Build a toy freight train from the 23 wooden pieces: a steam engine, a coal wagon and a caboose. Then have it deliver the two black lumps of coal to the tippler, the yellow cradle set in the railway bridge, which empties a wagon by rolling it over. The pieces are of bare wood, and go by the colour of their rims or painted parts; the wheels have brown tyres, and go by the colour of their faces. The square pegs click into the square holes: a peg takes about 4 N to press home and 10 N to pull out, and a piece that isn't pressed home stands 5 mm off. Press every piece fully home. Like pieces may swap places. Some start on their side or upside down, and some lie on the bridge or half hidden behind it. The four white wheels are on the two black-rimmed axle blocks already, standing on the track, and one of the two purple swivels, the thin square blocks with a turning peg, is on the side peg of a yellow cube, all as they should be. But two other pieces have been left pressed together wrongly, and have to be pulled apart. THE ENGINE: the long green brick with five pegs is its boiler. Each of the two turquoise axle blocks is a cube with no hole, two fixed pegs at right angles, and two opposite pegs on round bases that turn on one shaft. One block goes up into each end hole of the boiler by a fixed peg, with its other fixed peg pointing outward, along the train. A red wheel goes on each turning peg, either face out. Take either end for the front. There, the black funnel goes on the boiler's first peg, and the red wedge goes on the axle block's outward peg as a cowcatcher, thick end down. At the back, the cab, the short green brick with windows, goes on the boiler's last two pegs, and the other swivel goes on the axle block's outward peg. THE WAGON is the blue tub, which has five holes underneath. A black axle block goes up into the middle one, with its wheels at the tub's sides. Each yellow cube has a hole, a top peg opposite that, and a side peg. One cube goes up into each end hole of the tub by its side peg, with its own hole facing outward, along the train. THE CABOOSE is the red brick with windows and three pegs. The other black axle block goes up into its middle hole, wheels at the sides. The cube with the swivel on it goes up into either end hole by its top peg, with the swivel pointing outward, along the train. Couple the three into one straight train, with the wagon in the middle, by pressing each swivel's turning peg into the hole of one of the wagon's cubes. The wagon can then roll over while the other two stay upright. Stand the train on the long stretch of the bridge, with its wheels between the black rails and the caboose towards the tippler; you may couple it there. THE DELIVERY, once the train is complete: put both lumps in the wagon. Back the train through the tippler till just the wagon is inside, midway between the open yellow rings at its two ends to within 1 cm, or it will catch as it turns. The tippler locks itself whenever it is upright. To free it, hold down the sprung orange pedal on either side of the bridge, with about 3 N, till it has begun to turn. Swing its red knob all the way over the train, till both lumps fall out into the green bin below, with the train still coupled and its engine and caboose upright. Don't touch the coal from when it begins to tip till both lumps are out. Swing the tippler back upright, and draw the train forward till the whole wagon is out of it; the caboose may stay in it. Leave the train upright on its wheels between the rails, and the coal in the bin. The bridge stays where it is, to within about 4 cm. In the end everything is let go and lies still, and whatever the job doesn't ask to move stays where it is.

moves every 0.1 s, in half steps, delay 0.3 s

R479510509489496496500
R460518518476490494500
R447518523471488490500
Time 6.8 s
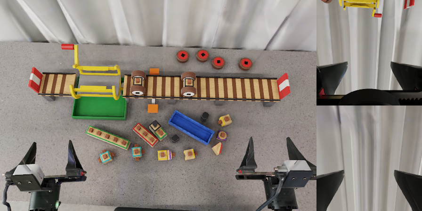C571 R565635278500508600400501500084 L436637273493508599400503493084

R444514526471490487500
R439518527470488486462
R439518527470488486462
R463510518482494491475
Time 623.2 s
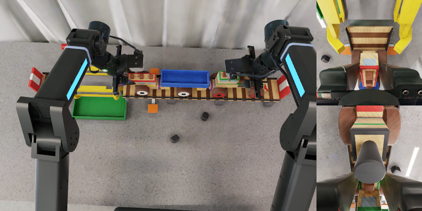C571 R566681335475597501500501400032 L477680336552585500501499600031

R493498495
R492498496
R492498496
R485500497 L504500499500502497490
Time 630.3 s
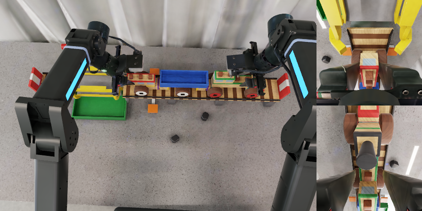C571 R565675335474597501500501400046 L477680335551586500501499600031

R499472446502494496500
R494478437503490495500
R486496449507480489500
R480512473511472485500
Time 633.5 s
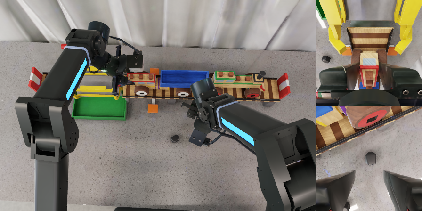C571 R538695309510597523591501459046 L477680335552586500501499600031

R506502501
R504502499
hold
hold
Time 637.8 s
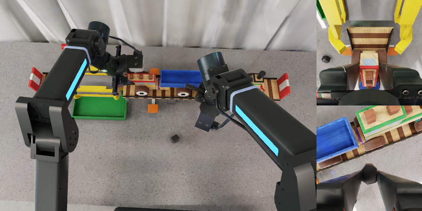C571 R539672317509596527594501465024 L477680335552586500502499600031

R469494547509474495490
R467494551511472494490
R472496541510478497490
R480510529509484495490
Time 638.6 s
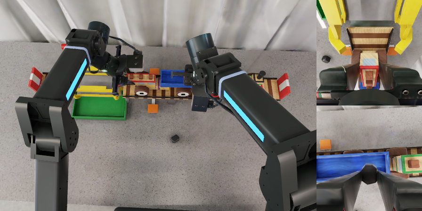C571 R528669333502592540600501494024 L477680335552586500502499600031

R498516504
R497516503
R497516503
R498514501
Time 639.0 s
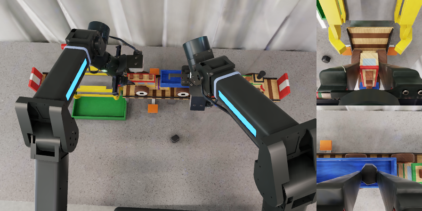C571 R527673335501591542600500498024 L477680335552586500502499600031

R500516503
R500510503
hold
hold
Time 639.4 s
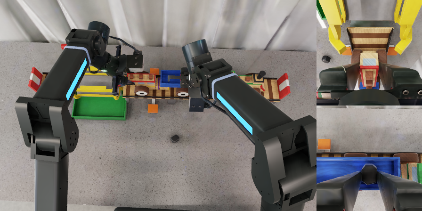C571 R527676335501591542600500498024 L477680335552586500502499600031

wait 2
R500500500502500499519
R500500500502500499519
R503498500500500500516
hold
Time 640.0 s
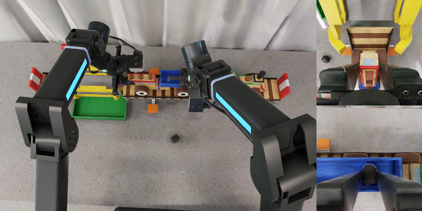C571 R526677335501591542600500498024 L477680335552586500502499600031

R501478494
R500456487
R493450480497506503500
R487454475497510505500
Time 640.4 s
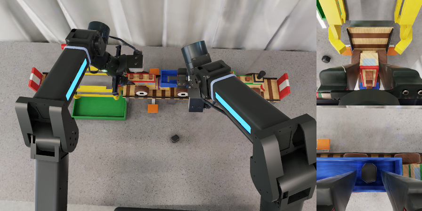C571 R527677335501591542600500499041 L477680335552586500502499600031

R478488461491520510507
R471512456487528516507
R466532450483534520500
R464540447481538521500
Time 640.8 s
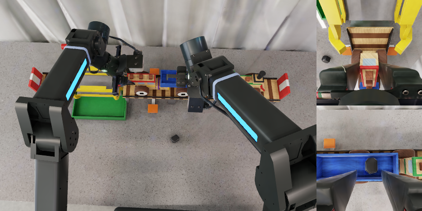C571 R525669332501591541600501495042 L477680335552586500502499600031

R464544444480540519500
R464546441478542518500
R467544439480542517500
R469542437479544515500
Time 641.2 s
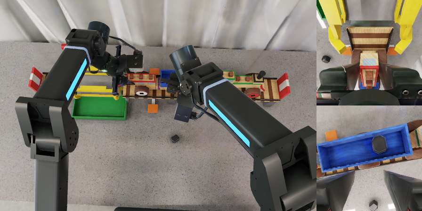C571 R519674324499594533597509475047 L477680335552586500502499600031

R470540439479544512500
R472540438479544512500
R475540435479544509500
R476538434478544508500
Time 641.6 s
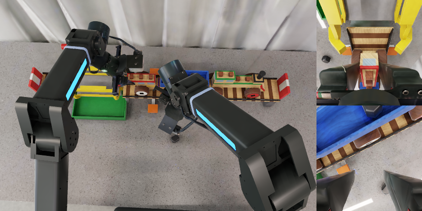C571 R513682313499597522587512451047 L477680335552586500502499600031

R479534437481544505500
R483530442483540504500
R488520461487528503500
R490516466490524503500
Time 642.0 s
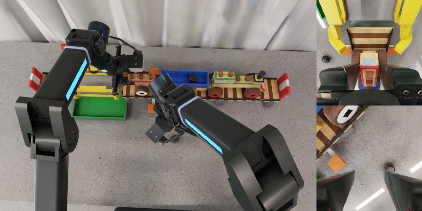C571 R509688303500599512571509430047 L477680335552586500502499600031

R493516470490522503500
R492518468490520503500
R492512478493514504500
R494512484494510502500
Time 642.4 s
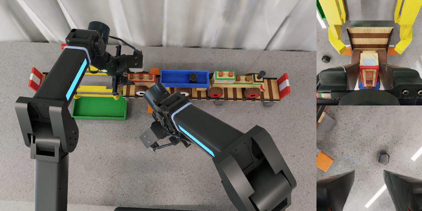C571 R507692296501600506558504419047 L477680335552586500502499600031

R495514488494506502500
R495516488494506502500
R494516487495506504500
R493516488495506504500
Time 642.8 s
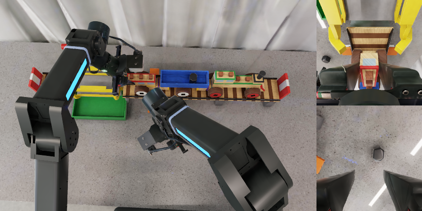C571 R507694293502600503552501415047 L477680335552586500502499600031

R492514491497506503500
R494508492
R495502494
R496502495
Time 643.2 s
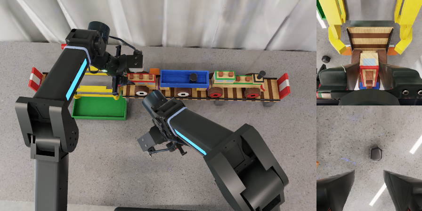C571 R507697292502600501550500413047 L477680335552586500502499600031

R496500495
R496500495
R496500495
hold
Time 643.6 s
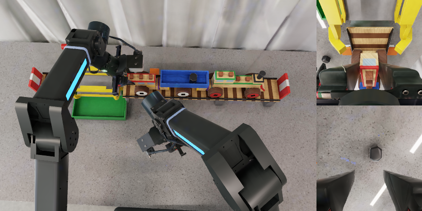C571 R507698291502600501549500413047 L477680335552586500502499600031

hold
hold
hold
R518506500
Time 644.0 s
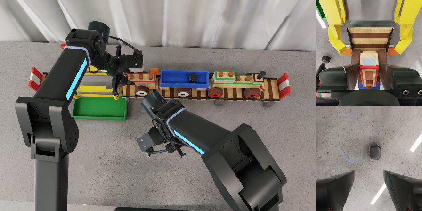C571 R506698291502600501548500412047 L477680335552586500502499600031

R537512501
R534524503500502500500
R519528507
R506530508
R508524504
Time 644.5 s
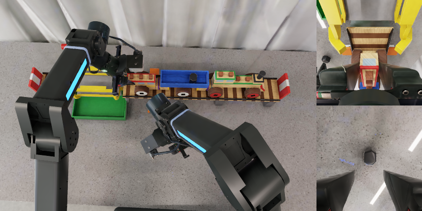C571 R510700290502600499547498412047 L477680335552586500502499600031

R505520503
R501518504
R501520502
R501518502
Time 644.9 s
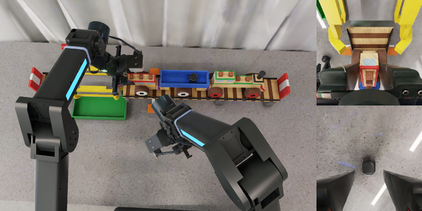C571 R512704291501600500546499411047 L477680335552586500502499600031

R501516502
R501516502
R501514502
R501508502
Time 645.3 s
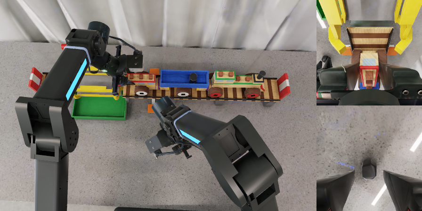C571 R512708291501600500546499411047 L477680335552586500502499600031

hold
R501502502500498500460
R501502502500498500460
R501502502500498500466
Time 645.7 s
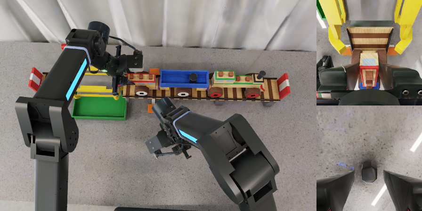C571 R512710291501600500546499411047 L477680335552586500502499600031

R501500502500498500477
R503500500500500500477
R502500499500500500477
hold
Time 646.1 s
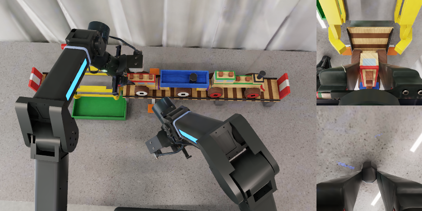C571 R512710291501600500547499412023 L477680335552586500502499600031

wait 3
R501478502
R500456503500498500490
R498434517504492499490
R495426528509486498490
R498422541516476494490
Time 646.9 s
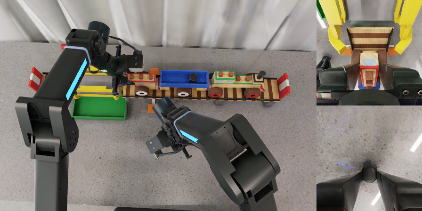C571 R513708291501600500547499412024 L477680335552586500502499600031

R500420550521470491490
R500414557523466486490
R502410558524464485490
R506404555523462484490
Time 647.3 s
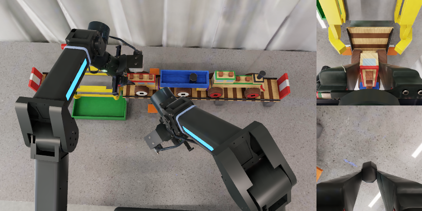C571 R511697295501600505554504416024 L477680335552586500502499600031

R508402553523462481490
R509408552523464481490
R510416549523464481490
R507442552523464484490
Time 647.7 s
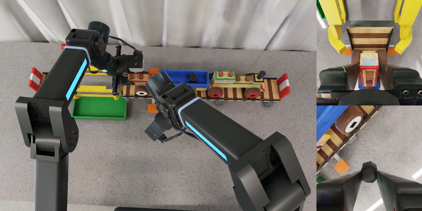C571 R511679307506597522574511433024 L477680335552586500502499600031

R502462556524462485490
R499480561525462487490
R498488564525462487490
R500490565527462485490
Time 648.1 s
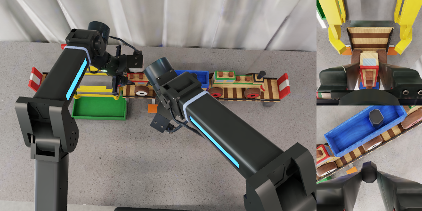C571 R511668315508594534586511450024 L477680335552586500502499600031

R500492565527464483490
R500494560527468483490
R502496556527470483490
R503510544521478485490
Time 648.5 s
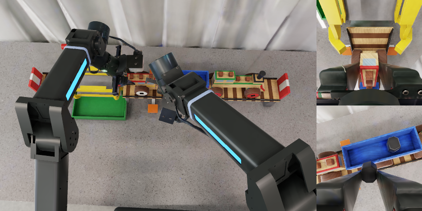C571 R511667326504587550597509477024 L477680335552586500502499600031

R503518534515484487490
R502516522511492491490
R503514516509496495490
R502512512506500498490
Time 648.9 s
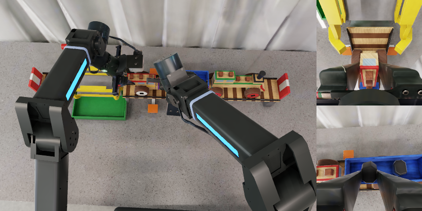C571 R511669334501580561600503495024 L477680335552586500502499600031

R502512509
R504510507
R504510507
R504510507
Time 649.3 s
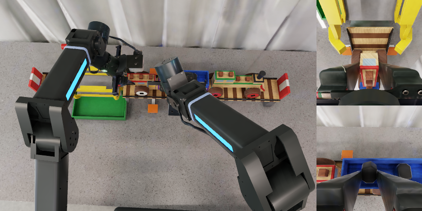C571 R511673335500578563600500499024 L477680335552586500502499600031

R504510507
R502504509
R502502506
R503500503
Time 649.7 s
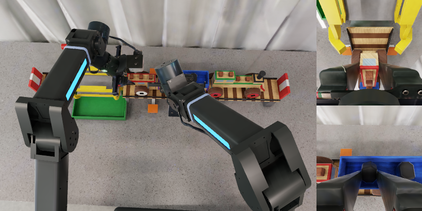C571 R511676336500578563600500499024 L477680335552586500502499600031

R503500503
R503500503
R503500503
R503500503
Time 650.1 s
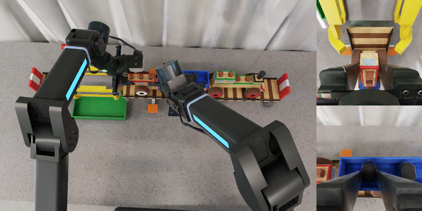C571 R511676336500577563600501499024 L477680335552586500502499600031

hold
hold
hold
hold
R503500500502500499519 L500500500500500500516
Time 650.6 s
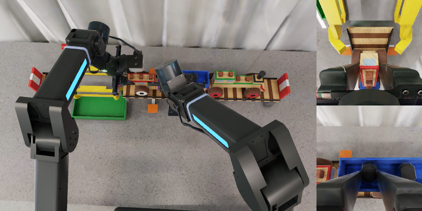C571 R511676336501577564600500498024 L477680335552586500502499600031

R500500500502500499519 L500500500500500500516
R500500500502500499516 L500500500500500500514
L501496502
R498478494 L494482502
R498458486 L486470502
R502446483497502505500 L481464503
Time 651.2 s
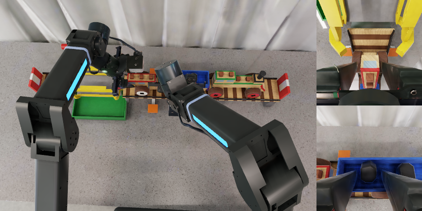C571 R512677336502577564600499498041 L477681335551586499501500600046

R506446485494504508500 L482464500
R516464492486510514505 L486468499
R523478499483516520505 L487472497
R528486503476522525500 L487474497
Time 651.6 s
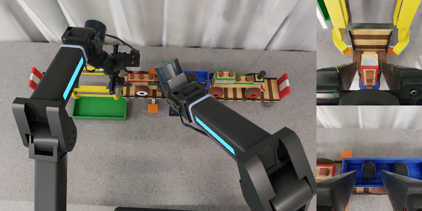C571 R512670335502577563600500498041 L474678335551586499501500600046

R531490503475524526500 L487472497
R530494499473524527500 L489474496
R530498496472524529500 L491476495
R529494494472526529500 L489478493
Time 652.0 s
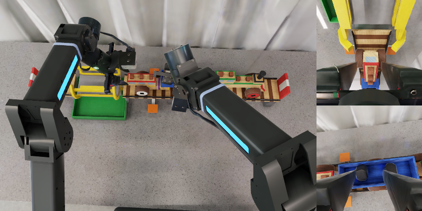C571 R517665336499583555599510487045 L472675335551586499501500600046

R528490493473526527500 L488480492
R527488488473526527500 L488480492
R525486487473528527500 L488482492
R526484484472528529500 L488482492
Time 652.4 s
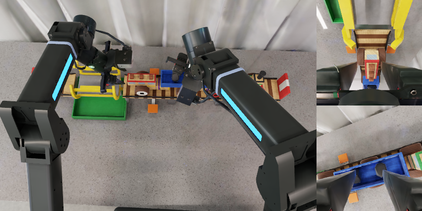C571 R523663337493590543592522469045 L469672334551586500501499600046

R524484482472528529500 L487482490
R524484482472528529500 L488480489
R523486484472528526500 L490480491
R523494484472528526500 L490482491
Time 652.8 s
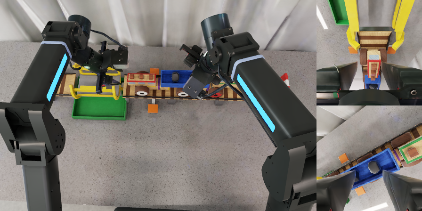C571 R529660336485594531582529450045 L467670332551586500501500600046

R521502485471528527500 L487484490499498498500
R521510488470528530500 L487484490
R522514489470528530500 L487482490
R522512492472526529500 L487482490
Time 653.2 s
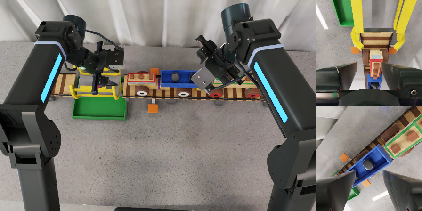C571 R535658335476595520567531432045 L464668331551586500501500600046

R521512491472526529500 L487484490502498499500
R519508492473526530500 L485484492
R519506492473528530500 L485484494502496499500
R520504493473528530500 L483484496
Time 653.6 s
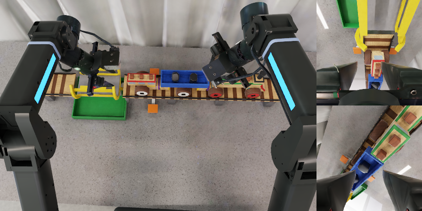C571 R541661335464593511549528418045 L462667329551586500500500600046

R520502493473528530500 L482486494502496499500
R519502495473528530500 L481486495502494499500
R518500493473528530500 L479486497502494499500
R516496494476526528500 L477484498503492497500
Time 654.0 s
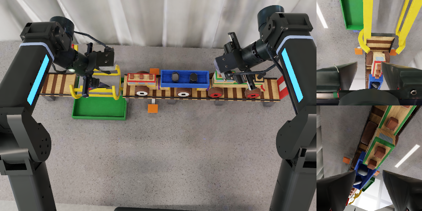C571 R547663335451587505531522407045 L459665328551586500498501600046

R516494494478524526500 L477484498502492499500
R510494497481520524500 L473484502502490499500
R505498496482518523500 L472486500502488499500
R499496496487512516500 L480488501502490499500
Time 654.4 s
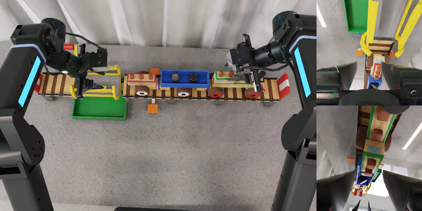C571 R552664335440580502513512402045 L454664327551586502494501600046

R493496498492508512500 L484486503502492499500
R489498499495506509500 L486488502502492499500
R487500497496504508500 L483488501502492499500
R489500499496504508500 L484488503502492499500
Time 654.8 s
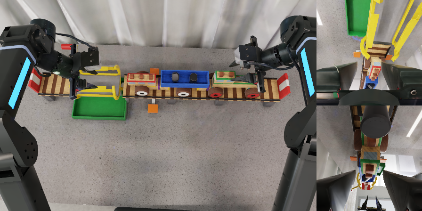C571 R555665335433575502503505400045 L449663327551586506488500599046

R487496500498504507500 L484488503502492499500
R487496500498504507500 L486488502502494499500
R487496500498504507500 L486488502502494499500
R491490502498502507500 L493490501
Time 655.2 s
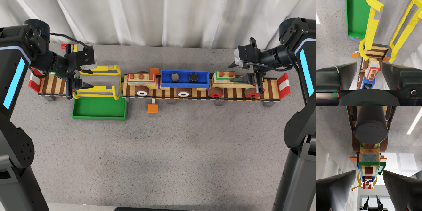C571 R554666335432573502501503400045 L446663327550586508484501599046

R493488501499502506500 L498490501
R492490499498502507500 L501490502
R492492496497502505500 L501490502
R493490498 L501490502
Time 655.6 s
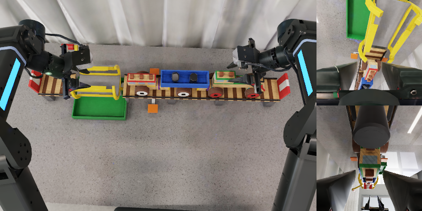C571 R553667336432573502500503400045 L444663327550586509482501598046

R495494497 L501490502
R496494498 L501492502
R497496500 L501496502
L501496502
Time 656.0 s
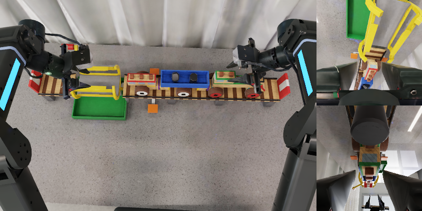C571 R553666335431572502500502400045 L444662327550586509482501598046

hold
hold
hold
hold
